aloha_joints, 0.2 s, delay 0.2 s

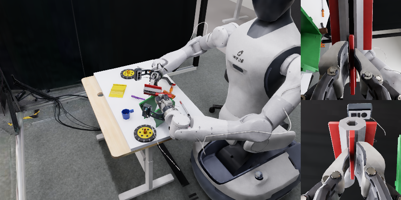R joints -96 -31 80 -95 55 -18 44, 451 -234 227, 59 80 12, 13 4 -99, 6. L joints 50 -89 -47 -56 -26 -11 -64, 439 -153 227, -10 -99 -1, -10 0 99, 5. Camera 880 695 971, -32 -71 -63, -91 41 0
[0.871, -1.551, -0.829, -0.973, -0.455, -0.190, -1.110, 0.04, -1.679, -0.544, 1.394, -1.654, 0.966, -0.318, 0.772, 0.05]

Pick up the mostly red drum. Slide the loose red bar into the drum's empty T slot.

[0.839, -1.581, -0.831, -0.905, -0.460, -0.211, -1.126, 0.16, -1.679, -0.544, 1.395, -1.654, 0.967, -0.317, 0.774, 0.00]
